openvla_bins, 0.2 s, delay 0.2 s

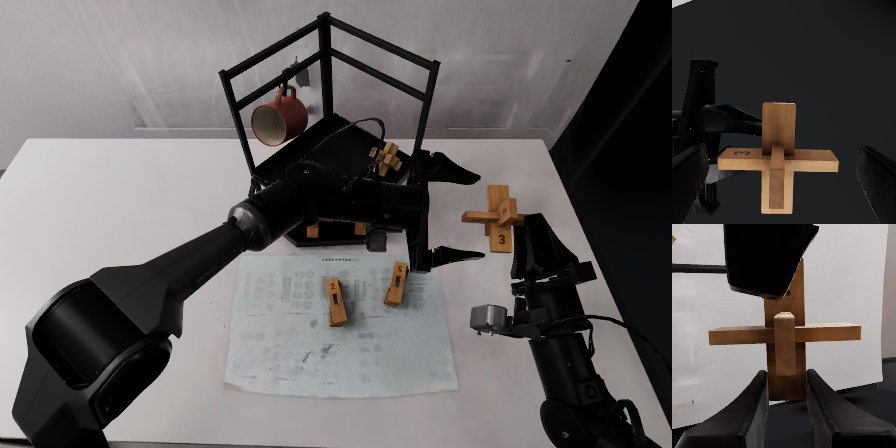R 247 5 483, -15 -95 28, -5 -28 -96, 24. L 177 -10 500, 98 12 17, 7 -96 29, 99. Camera 715, -1 -57 -82

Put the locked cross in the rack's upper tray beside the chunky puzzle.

128 128 128 128 128 128 30 128 128 128 128 128 129 217
